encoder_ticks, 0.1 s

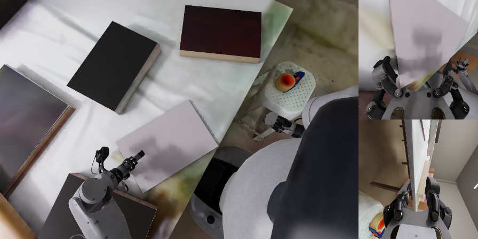R joints -159 -102 119 -102 -152 48 -49, 32 -320 54, 97 7 -25, 25 2 97, 38. L joints 46 -64 -52 -70 12 0 -81, 425 116 40, -11 -59 -80, -25 -77 59, 121. Camera 260 33 877, 11 -19 -97, -86 -51 0
244,884,3399,889,324,2591,1493,38,2574,1322,1459,1247,2184,2051,1129,121

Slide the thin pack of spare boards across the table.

244,884,3399,889,324,2591,1493,38,2576,1334,1504,1206,2170,2088,1156,121
